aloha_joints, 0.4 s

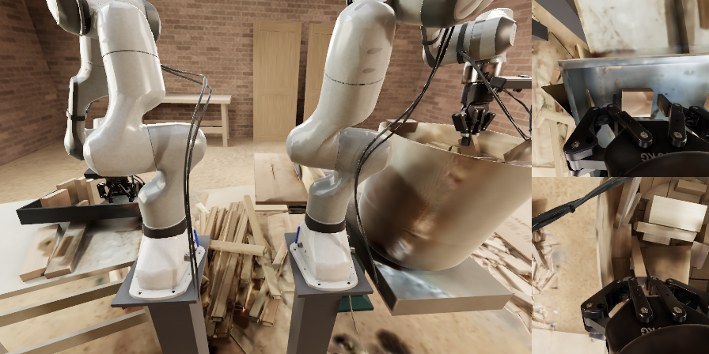R joints -18 -22 -48 -126 -29 105 -60, 100 -686 332, -21 -4 -98, -12 99 -1, 17. L joints 25 18 17 -148 4 157 35, 286 508 -5, -18 0 -98, -6 100 1, 70. Camera -531 2 533, 89 -8 -45, -8 -100 3
[0.433, 0.311, 0.288, -2.582, 0.062, 2.738, 0.611, 0.80, -0.308, -0.390, -0.837, -2.197, -0.514, 1.827, -1.043, 0.19]

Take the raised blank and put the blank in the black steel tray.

[0.394, 0.115, 0.325, -2.572, 0.131, 2.532, 0.564, 0.80, -0.300, -0.398, -0.771, -2.007, -0.475, 1.623, -1.076, 0.00]
